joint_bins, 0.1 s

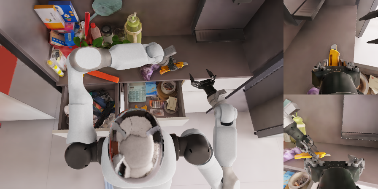R joints -104 58 71 132 42 -33 -21, 426 -360 102, 94 22 -27, 23 -97 0, 102. L joints 135 90 -85 -80 -111 27 7, 504 -256 41, 21 -56 -80, -97 -23 -9, 43. Camera -42 -12 1036, 34 -1 -94, -5 -100 0

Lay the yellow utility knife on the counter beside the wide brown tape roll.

128 128 128 128 128 128 128 255 132 127 124 129 133 131 127 0
